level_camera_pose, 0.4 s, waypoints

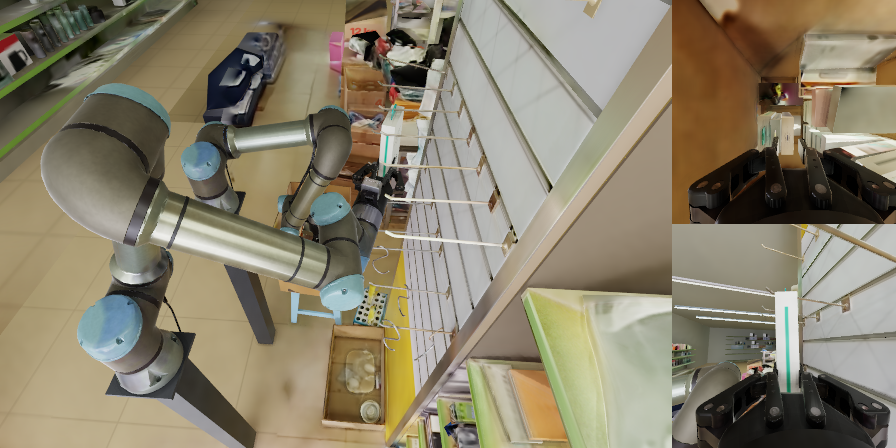R 134 545 704, 35 -17 92, 94 0 -35, 29. L -82 1252 990, 0 100 0, 15 0 99, 34. Camera 2009, 0 75 66, 100 0 0
R534636426535483592594500465029 L479813497500600500515500599034

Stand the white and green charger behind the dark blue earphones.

R527636426535483592593500464000 L478807498500600500515500599039
